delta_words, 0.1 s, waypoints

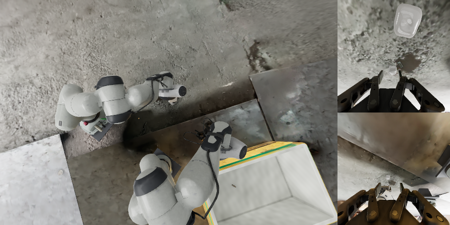R 209 996 54, -41 84 37, -65 2 -76, 63. L -47 1218 391, -40 86 30, -59 0 -81, 51. Camera 1274, 0 99 16, 100 0 0

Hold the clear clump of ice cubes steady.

R away 1 tipaway 0 close 1 L left 1 up 1 tipnear 1 close 1
